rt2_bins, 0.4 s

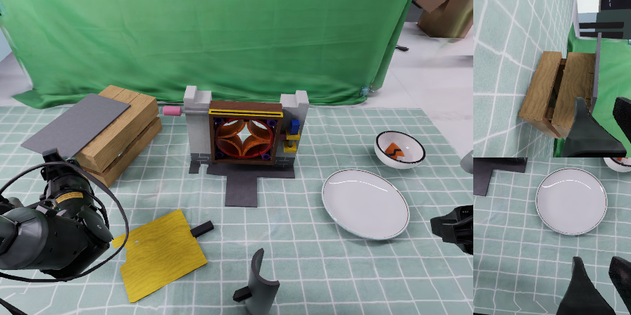R 210 -272 185, 53 7 -85, 12 -99 0, 31. L 348 330 113, 81 51 -31, 27 16 95, 33. Camera 12 29 517, 69 -2 -73, 1 -100 3

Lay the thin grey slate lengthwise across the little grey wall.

0 128 128 128 128 128 128 172 133 132 127 128 127 127 172
